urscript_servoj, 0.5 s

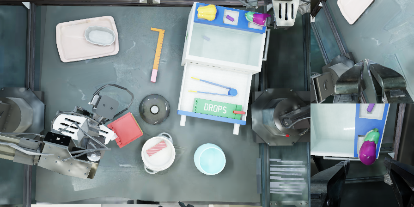R joints -67 -7 13 0 82 -63, 300 -343 212, 2 0 -100, 100 -5 2, 56. L joints -16 4 12 28 104 -76, 20 195 205, 56 33 -76, -33 -75 -57, 0. Camera 1 -1 861, 6 -3 -100, 0 -100 3
servoj([-1.1779, -0.1207, 0.2254, 0.0078, 1.4316, -1.1043]) # right
rq_move(9) # right
servoj([-0.2792, 0.0649, 0.2108, 0.4810, 1.8176, -1.3284]) # left
rq_move(255) # left

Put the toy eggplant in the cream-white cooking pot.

servoj([-1.2038, -0.0822, 0.1909, 0.0130, 1.4421, -1.1218]) # right
rq_move(5) # right
